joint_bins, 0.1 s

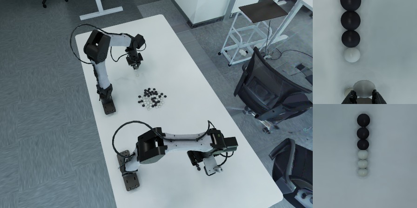R joints -14 113 96 -74 0 75, 359 -322 122, -1 0 -100, -100 0 1, 93. L joints 33 98 62 -48 0 -57, 263 401 56, 8 5 -100, 100 0 8, 15. Camera 88 -423 994, 18 46 -87, 93 -37 0

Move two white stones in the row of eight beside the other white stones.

128 128 128 128 128 128 255 128 128 128 128 128 128 33
